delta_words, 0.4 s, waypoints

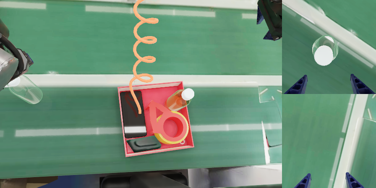R 433 561 332, 36 93 11, 30 0 -95, 46. L -227 577 168, -17 96 22, 80 0 60, 59. Camera 833, 14 96 23, 99 -14 0

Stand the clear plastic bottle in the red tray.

R right 11 up 3 away 6 tipaway 0 open 1 L tipaway 0 open 1
